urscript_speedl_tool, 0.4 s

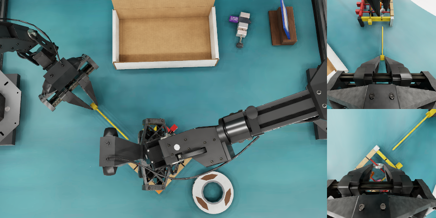R -43 723 40, -27 96 -1, -1 0 100, 31. L -185 729 171, 55 66 -52, -68 -1 -73, 11. Camera 766, 0 98 21, 100 0 0

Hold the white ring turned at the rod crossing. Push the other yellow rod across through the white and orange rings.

speedl(in_tool([0.000, 0.000, 0.000, 0.00, 0.00, 0.00]), a=5) # right
rq_move(255) # right
speedl(in_tool([0.010, -0.001, 0.013, 0.00, 0.00, 0.00]), a=5) # left
rq_move(255) # left
